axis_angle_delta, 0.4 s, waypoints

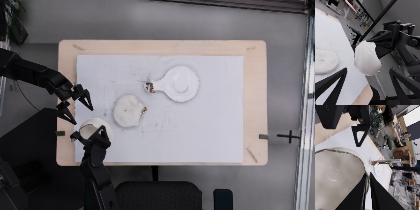R 434 -43 254, 52 55 -65, 76 3 64, 8. L 398 48 231, 7 -98 -19, -73 -18 66, 99. Camera 623 -142 1515, 3 4 -100, 82 -57 0

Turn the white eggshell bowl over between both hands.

right position: 0.0 0.0 0.0; rotation: -0.61 -0.73 -0.30 0.2; gripper: 0.0
left position: 0.2 -4.7 -2.0; rotation: 0.08 0.16 -0.98 1.7; gripper: 9.9
